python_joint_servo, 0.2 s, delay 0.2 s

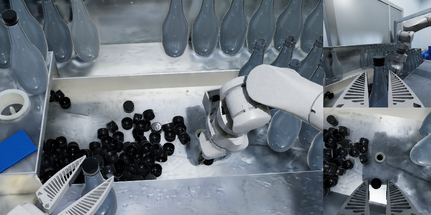R joints -32 -31 -76 -68 102 -50 -38, 561 -133 27, 24 6 -97, 22 -98 -1, 50. L joints 106 68 40 -105 -34 -41 5, 417 118 239, 77 -64 -8, -64 -76 -5, 56. Camera 20 17 981, 59 -3 -81, -6 -100 0
right.servo_j([-0.553, -0.543, -1.330, -1.194, 1.779, -0.870, -0.668])
right.gripper.move(0.050)
left.servo_j([1.858, 1.188, 0.690, -1.838, -0.586, -0.712, 0.091])
left.gripper.move(0.056)

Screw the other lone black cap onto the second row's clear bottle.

right.servo_j([-0.556, -0.536, -1.333, -1.183, 1.775, -0.867, -0.653])
right.gripper.move(0.009)
left.servo_j([1.995, 1.230, 0.650, -1.772, -0.601, -0.915, 0.009])
left.gripper.move(0.058)
